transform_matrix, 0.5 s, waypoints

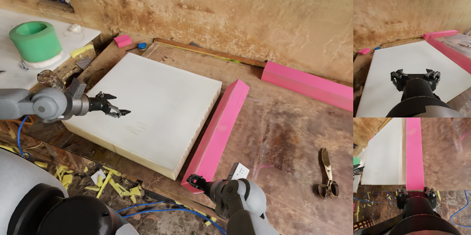R 289 -351 83, 34 42 -84, -14 -86 -49, 69. L 508 8 167, 67 -41 -62, -53 -85 0, 102. Camera -31 -373 883, 59 17 -79, 28 -96 0
right matrix: 0.928 -0.144 0.342 0.289 -0.288 -0.861 0.419 -0.351 0.234 -0.487 -0.841 0.083; gripper: 0.069
left matrix: 0.526 -0.526 0.669 0.508 -0.323 -0.851 -0.415 0.008 0.787 0.002 -0.617 0.167; gripper: 0.102

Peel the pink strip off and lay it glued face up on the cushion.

right matrix: 0.913 -0.140 0.384 0.285 -0.360 -0.720 0.593 -0.360 0.193 -0.680 -0.708 0.095; gripper: 0.027
left matrix: 0.518 -0.531 0.671 0.481 -0.322 -0.848 -0.422 0.071 0.792 0.003 -0.610 0.199
